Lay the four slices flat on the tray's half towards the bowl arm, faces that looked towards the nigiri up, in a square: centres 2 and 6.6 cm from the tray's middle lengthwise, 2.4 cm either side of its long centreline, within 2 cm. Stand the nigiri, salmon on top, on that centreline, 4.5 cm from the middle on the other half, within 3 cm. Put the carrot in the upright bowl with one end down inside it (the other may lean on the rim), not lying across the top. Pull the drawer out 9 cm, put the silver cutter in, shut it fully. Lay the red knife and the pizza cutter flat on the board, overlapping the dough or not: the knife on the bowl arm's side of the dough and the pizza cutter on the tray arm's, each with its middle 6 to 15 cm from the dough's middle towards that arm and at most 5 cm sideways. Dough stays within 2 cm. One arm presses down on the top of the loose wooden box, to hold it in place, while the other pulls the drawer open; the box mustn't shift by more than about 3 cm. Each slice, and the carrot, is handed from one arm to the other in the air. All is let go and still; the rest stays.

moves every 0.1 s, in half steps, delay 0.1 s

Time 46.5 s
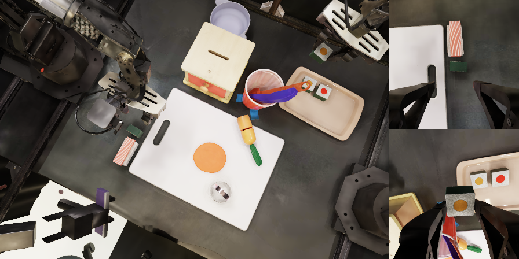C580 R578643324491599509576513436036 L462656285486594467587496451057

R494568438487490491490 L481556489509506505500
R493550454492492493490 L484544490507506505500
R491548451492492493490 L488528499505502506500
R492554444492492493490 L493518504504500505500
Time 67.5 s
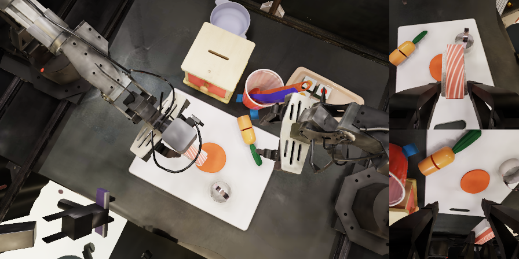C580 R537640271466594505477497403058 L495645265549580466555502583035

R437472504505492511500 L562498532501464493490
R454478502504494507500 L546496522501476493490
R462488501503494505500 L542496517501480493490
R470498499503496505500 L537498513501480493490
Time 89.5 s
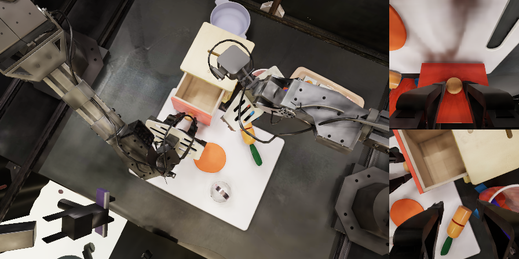C580 R522644291476593527573499569044 L495665288530572562590500457024

R494488443
R495488445500498500500
R496488437497500499500
R495490422
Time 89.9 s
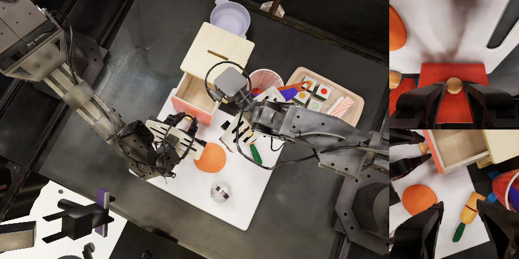C580 R521644280478594525572499569044 L495665288530572562590500457024

R495490445
R496490446498498501500
R497492439497500499500
R494492420496498497500
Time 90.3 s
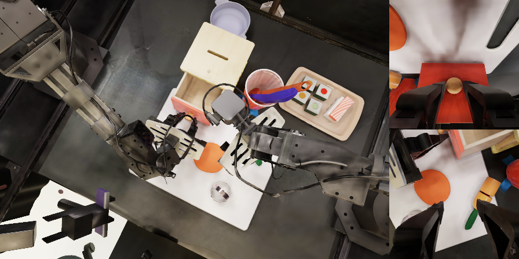C580 R521644268479595523572499569044 L495665288530572562590500457024

R493492441
R495492445497498499500
R497494439
R495494422497500499500
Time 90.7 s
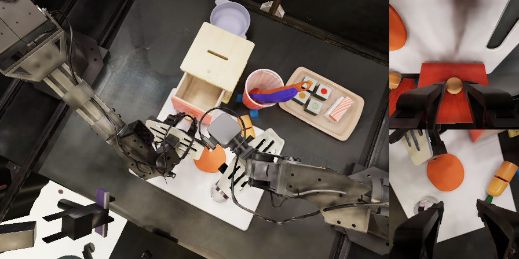C580 R520645257481596520571499570044 L495665288530572562590500457024

R496492442
R496494446497498499500
R498494450
R495494445497498499500
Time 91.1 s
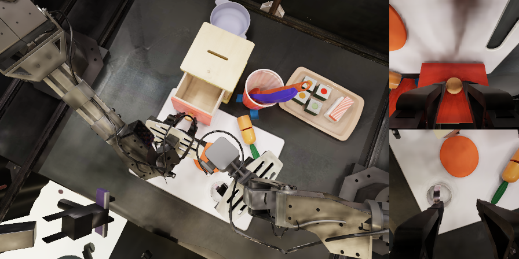C580 R520646246483597518571499570044 L495665288530572562590500457024

R494496447
R495496462
R491504478498500501500
R491512487
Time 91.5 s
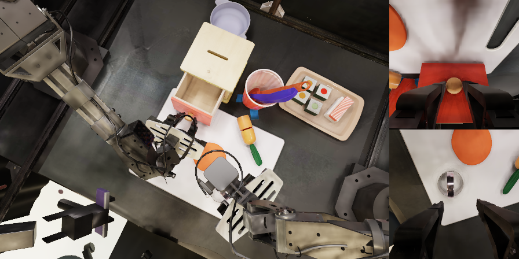C580 R520646238484597517570499572044 L495665288530572562590500457024

R490512494
R490512494
R493514495
R493514495
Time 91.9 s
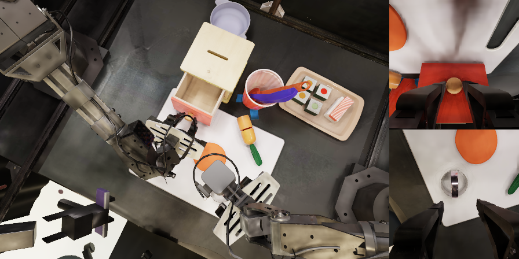C580 R519648237484597516570500572044 L495665288530572562590500457024

R494516496
R494510496
R495502498
hold
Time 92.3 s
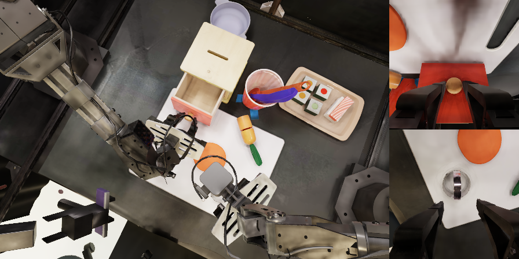C580 R518651236484597516570500572044 L495665288530572562590500457024

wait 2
R493518504
R489536505
R488548508
R487550511
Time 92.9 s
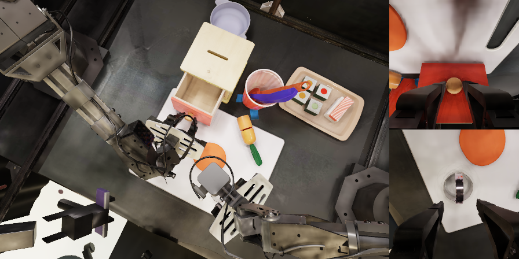C580 R517655236484597516570500572044 L495665288530572562590500457024

R492532511
R496514511
R500502509
R500498509
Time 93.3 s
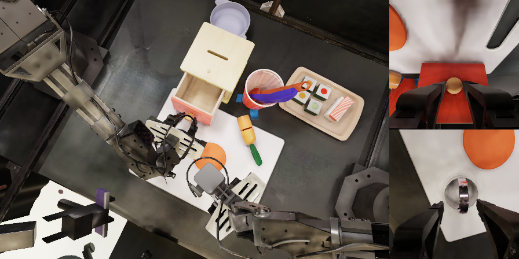C580 R516660236484597516569500572044 L495665288530572562590500457024

R499500507500502500460
R501500506500502500460
R499500503500502500471
R500500500500500500491
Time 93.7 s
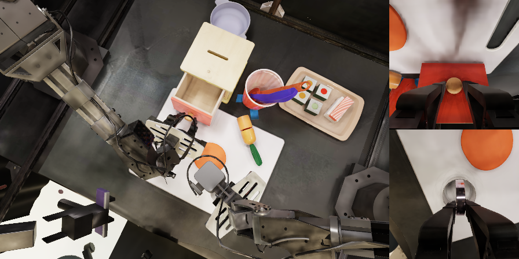C580 R516660237484597516570500572011 L495665288530572562590500457024

R498498501500500500491
R500500500500500500491
R502470504
R504444507
R515414535501494502491
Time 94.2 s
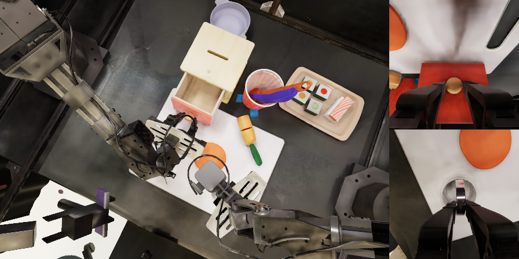C580 R517659238485598516570499571011 L495665288530572562590500457024

R523398560500490504491
R525398583500490504491
R526404594500490504491
R515412599500488504491
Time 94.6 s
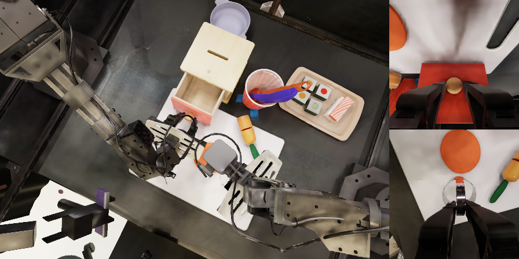C580 R522645249485598516565498576011 L495665288530572562590500457024

R505416602501488506491
R492430593500488504491
R481442580500490504491
R474454575500490504491
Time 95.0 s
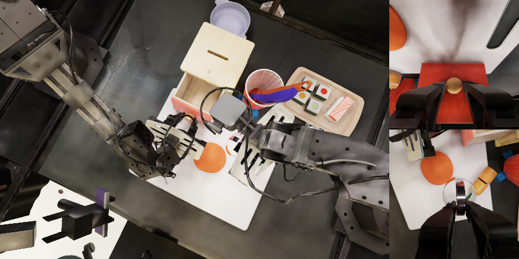C580 R524633266484598515560498580011 L495665288530572562590500457024

R481470547499494503491
R476476545499494503491
R464476553499490503491
R457474568500488504491
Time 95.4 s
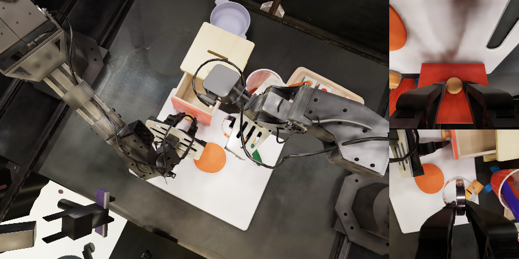C580 R520629276483598514556498583011 L495665288530572562590500457024

R471478550500494504491
R465482546500494504491
R452484548500492504491
R444482559500490504491
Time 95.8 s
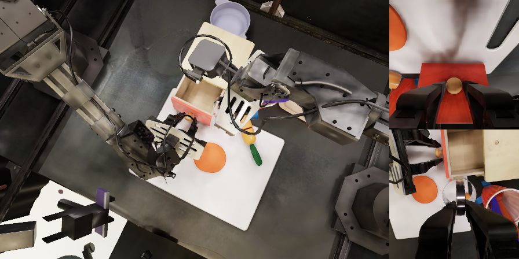C580 R515627286482598513552498585011 L495665288530572562590500457024

R463484543500494504491
R461494539499494503491
R450500543500492504491
R447502546502492504491
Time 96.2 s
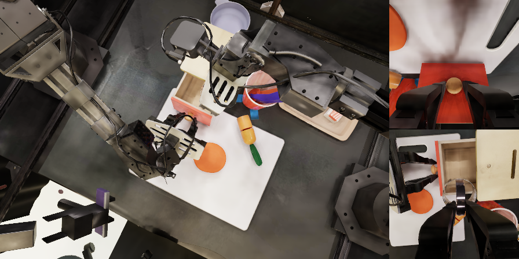C580 R508628294482598511549499587011 L495665288530572562590500457024

R465526533502496504491
R479546517
R487554504
R493558499
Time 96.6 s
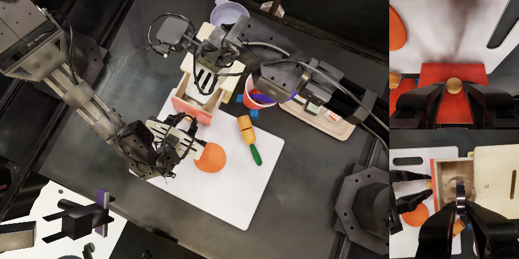C580 R502635300481598512547498588011 L495665288530572562590500457024

R495554498
R496554497
R496534495
R496526495
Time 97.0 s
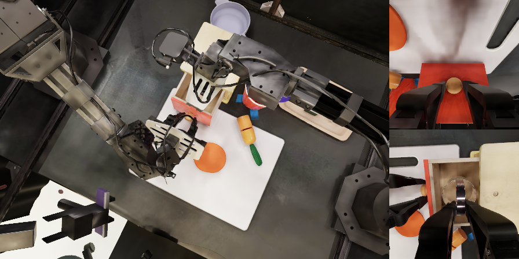C580 R502646300481598512547498588011 L495665288530572562590500457024

R496526495
R496526495
R496518495
R496514495
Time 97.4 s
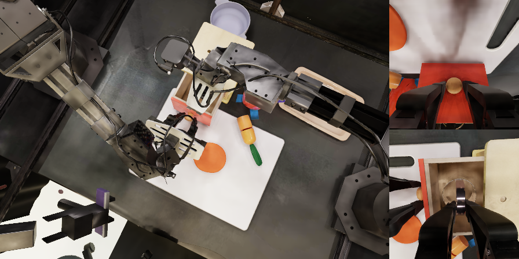C580 R502651300481598512547498588011 L495665288530572562590500457024

R496510495
R496510495
R496510495
R494508496
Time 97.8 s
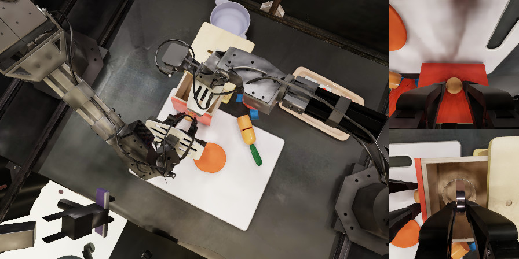C580 R502655300481598512547498588011 L495665288530572562590500457024

R494508496
R496504495
R496496495
R496494495
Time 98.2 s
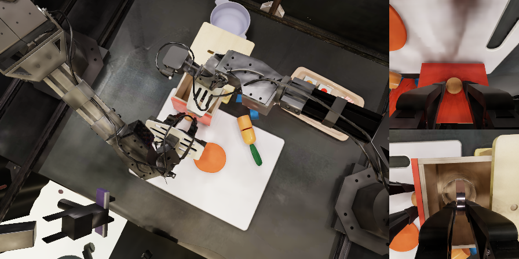C580 R502657300481598512547498588011 L495665288530572562590500457024

R496492495
R496492495
R496492495
R496492497
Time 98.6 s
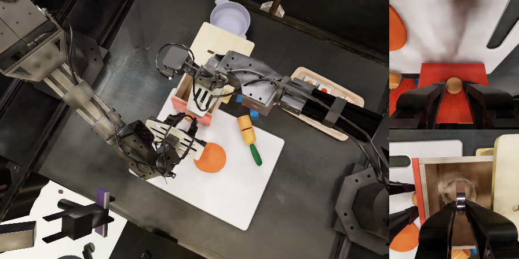C580 R502658300481598511546499589011 L495665288530572562590500457024

R497492499
R498492501
R497492499
R500492500
R500492500
R500494500
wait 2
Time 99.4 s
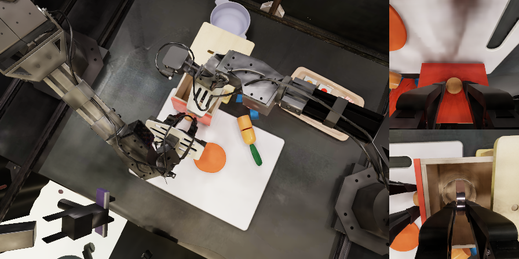C580 R502657300480597511546499589011 L495665288530572562590500457024

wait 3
R500502500500500500514
R500502500500500500509
R500500500500500500506
hold
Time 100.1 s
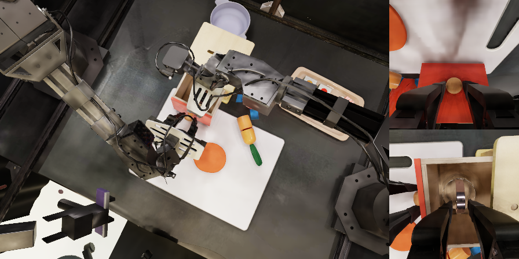C580 R502657300480597511546499589020 L495665288530572562590500457024

hold
hold
R500472500
R500446500
R499420503
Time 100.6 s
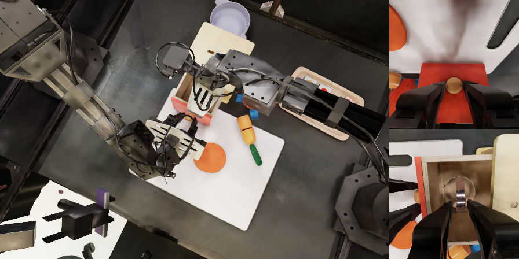C580 R502655299481598511546499589020 L495665288530572562590500457024

R497410504
R498406501
R496434502
R522462485504512505539
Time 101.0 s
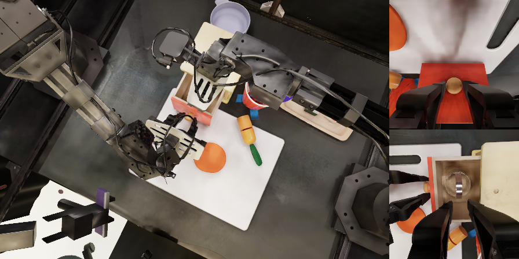C580 R503641299481598511546499589020 L495665288530572562590500457024

R544484467505526506539
R540492467505522506525
R540508458506522504506
R547520450506526504500
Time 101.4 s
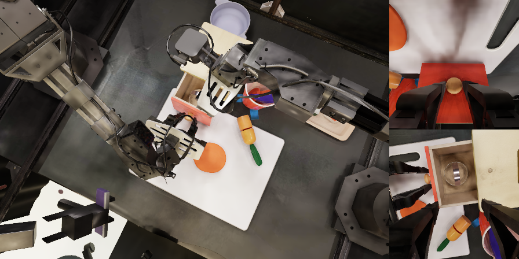C580 R509637295479596516557499582058 L495665288530572562590500457024

R548522452506524504500
R549520449506524504500 L507498514
R554522447506528504500 L512500530
R549520449506526504500 L518500536
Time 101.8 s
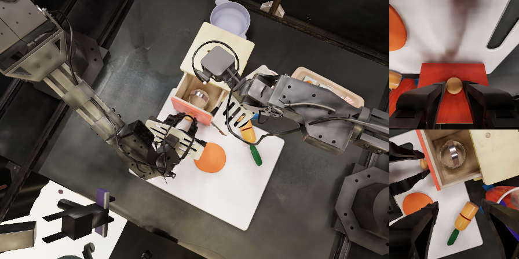C580 R518639287479595523571498571058 L495665288530572562590500457024

R550520449506526504500 L526498552
R554526447507532501500 L531498563
R542524459506524499500 L525498555
R536542473507524501500 L526498558
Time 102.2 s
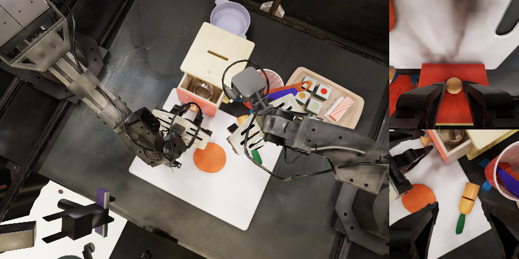C580 R527641278480593531584499555058 L499665295530573562590500457024

R539560488508532503500 L527500565
R535578503508536503500 L526500558
R528586511509534500500 L519500548
R521576512505524497500 L510500530
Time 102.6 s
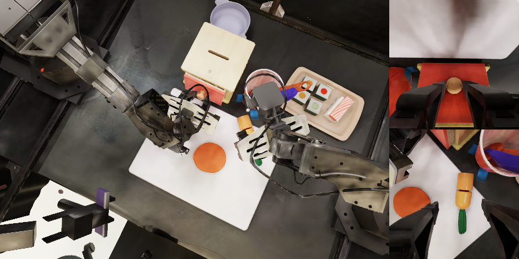C580 R533648277483591539594502535058 L504665304530573562590500457024

R511576519505512496500 L507502528
R504578522504506494500 L507500528
R503568521501504493500 L508500525
R507546514501502493500 L502502517
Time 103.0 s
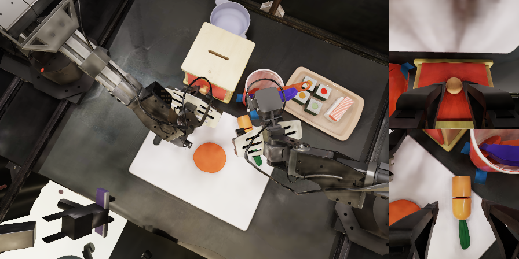C580 R534658280485589543596503527058 L506665307530573562590499457024

R510530506499502494500 L499500512
R508524503499500494500 L498502510
R510524502498500492500 L498502510
R508522503498502492500 L498502510503500501522
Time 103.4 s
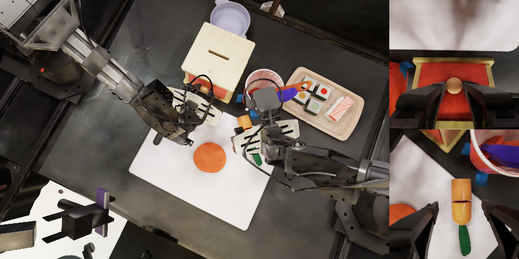C580 R534660281485589544596503526058 L506665308530573562590499457024

R510522502498502492500 L499500507501500502522
R505516502 L497500508501500502518
R502508504 L498500505
hold
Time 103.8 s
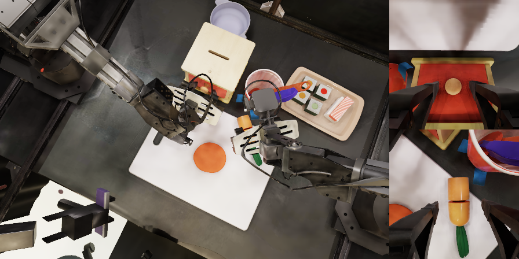C580 R535662281488590543597500526058 L506665309530573562590500456044

hold
hold
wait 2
L496488491
L491476482
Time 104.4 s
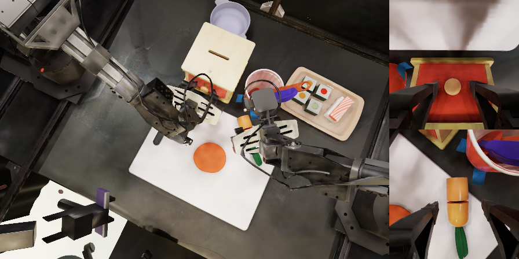C580 R535663281489590543597500525058 L506665309530573562590500456044

L491472478
L496478478
L500478478
L499480480
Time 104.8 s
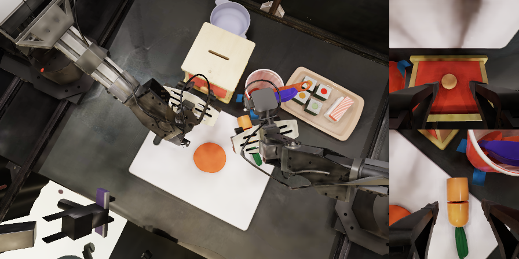C580 R535663281489590543597500525058 L504662308529572563590502457044

L500478478
L500478478
L500480478
L500480478
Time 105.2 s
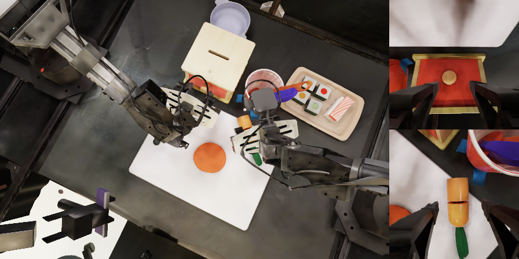C580 R535663281489590543597500525058 L503660306528572563590502457044

L500484482
L502488486
L505490487
L505490488
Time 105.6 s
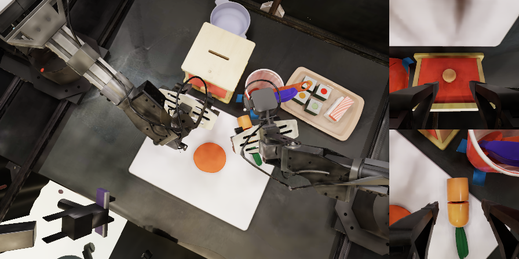C580 R535663281489590543597500525058 L502659305529572563590502457044

L505490488
L505494491
L502498495
hold
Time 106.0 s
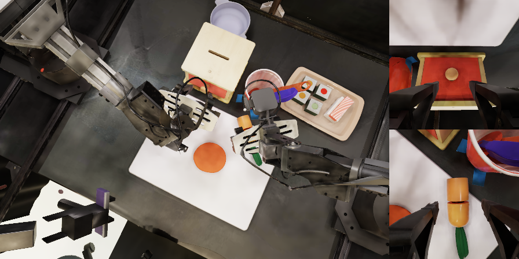C580 R535663281489590543597500525058 L503658304530573562590500457044

hold
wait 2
R497520508 L498496501500500500513
R495538518 L495494498500502500513
R493550526501502502500 L492490497501504502508
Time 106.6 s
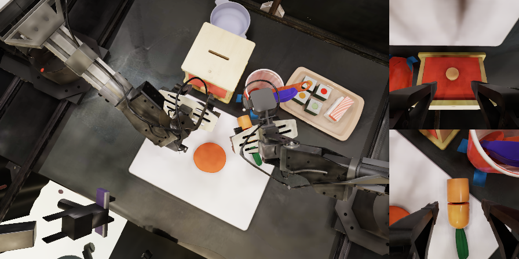C580 R535665282489590543597499526058 L503657303530573562590500456053

R492550529 L489486496
R493532517 L486482498502504504500
R495512509 L483480497504506503500
R496502502501500502460 L483474493504506503500
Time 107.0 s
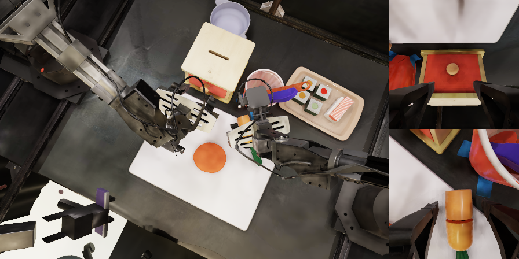C580 R534672286489590543597500525058 L502654302532573561589500454057

R498500501500502500460 L482472491506506504500
R499500498500502500460 L486470489508506503500
R499498498500502500466 L489468487507504501500
R497498499500500500466 L495464485509502500500
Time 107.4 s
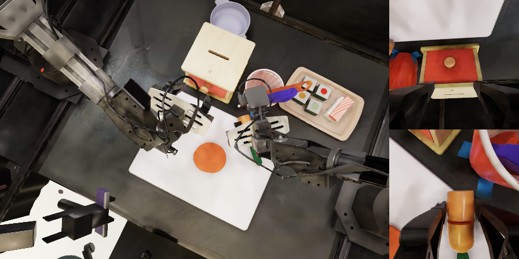C580 R534672286490589543597500524036 L499648300533571562587503450057

R498498501500500500466 L498462483509502500500
R500474491 L501462484511500499500
R505450482 L501466484511500499500
R510432466493502504490 L503468483512500501500
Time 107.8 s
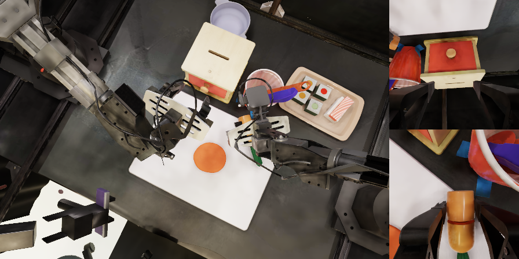C580 R534670286491590543597499523036 L499641297534568565586505450057

R514428451483504506490 L502470481513500500500
R511442454471510510490 L505474482514498502500
R509458464464512509490 L506476481516498501500
R499458485461516510490 L506474481516498501500
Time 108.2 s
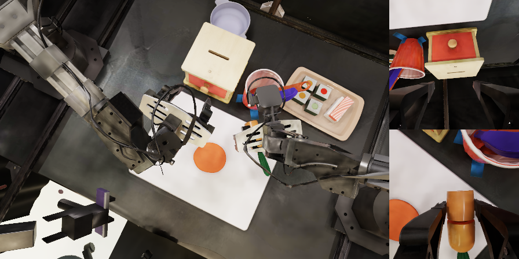C580 R537660278489594532598504520036 L499634294534564569587508451057

R496450500461518510490 L508474480515498499500
R488440512459518511490 L508474480515496499500
R484434517459516511490 L508474480515496499500
R481430525459516511490 L511476481516496501500
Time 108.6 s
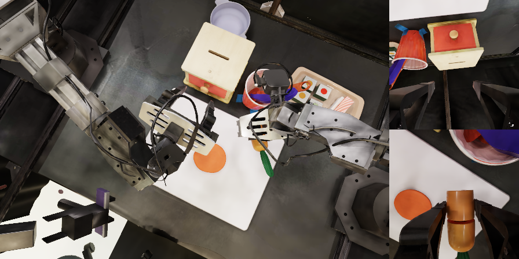C580 R536652279487599510599512508036 L500628290533558574587510453057

R477432527458516510490 L510474480516496501500
R473438531460514509490 L510474480515496499500
R469442533460514509490 L510474480515496499500
R463450534459514511490 L510474480517496498500
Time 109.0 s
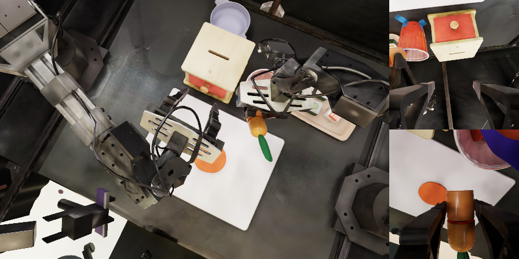C580 R532641284482597487598518494036 L502622287532552579588514455057

R459456535459514511490 L510474480517494498500
R456464537459512511490 L512476483515494499500
R453468536459512511490 L513478485515494499500
R447476537459514511490 L517492503513496498500
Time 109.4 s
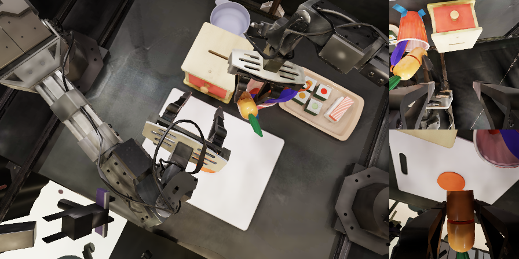C580 R525635291475590466596520481036 L504616284530546584590516459057

R448482534462514510490 L517504516511496499500
R463488525475510508490 L516508519509498500500
R469488518479506508490 L513514522507498501500
R469488518482506509490 L513518522
